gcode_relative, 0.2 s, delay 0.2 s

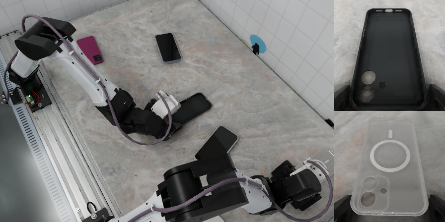R 555 -441 13, 82 1 -57, 1 -100 0, 80. L 350 -66 13, 83 1 -56, 1 -100 0, 79. Camera 69 -465 832, 29 45 -85, 84 -54 0

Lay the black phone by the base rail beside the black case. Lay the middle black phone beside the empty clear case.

T1 G91 G1 X-7.0 Y3.7 Z19.4 A0.1 B-1.1 C1.3 S91.8
T2 G91 G1 X-11.0 Y0.0 Z16.2 A0.1 B0.4 C-0.4 S91.6
